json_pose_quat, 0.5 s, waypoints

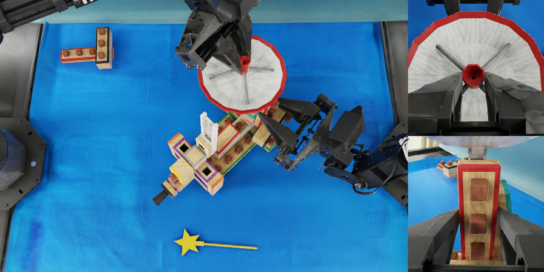R 83 -114 144, 59 81 -1, 81 -59 1, 31. L 125 -55 252, -41 -54 -73, -81 59 1, 18. Camera -174 -5 791, 30 2 -95, 2 -100 -2
{"right": {"position": [0.083, -0.114, 0.144], "rotation": [0.317, -0.632, -0.325, -0.628], "gripper": 0.031}, "left": {"position": [0.125, -0.055, 0.252], "rotation": [0.326, 0.422, -0.830, 0.162], "gripper": 0.018}}

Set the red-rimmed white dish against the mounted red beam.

{"right": {"rotation": [0.316, -0.632, -0.321, -0.630], "gripper": 0.000}, "left": {"position": [0.126, -0.054, 0.261], "rotation": [0.325, 0.422, -0.829, 0.171], "gripper": 0.000}}
